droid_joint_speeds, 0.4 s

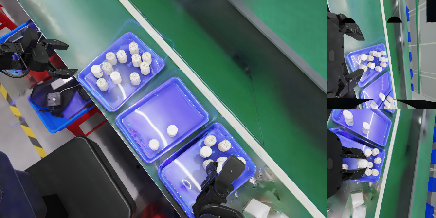R joints -49 -55 36 -94 -91 71 -27, 562 -298 137, 47 15 -87, 30 -95 0, 36. L joints 37 30 49 -150 52 68 -7, 356 365 155, 73 -13 -67, -17 -98 0, 108. Camera 374 -209 1021, 16 23 -96, 82 -58 0

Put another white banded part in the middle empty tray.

[-0.05, 0.12, 0.02, 0.03, -0.05, 0.03, -0.12, 1.00, 0.00, 0.00, 0.00, 0.00, 0.00, 0.00, 0.00, 0.00]
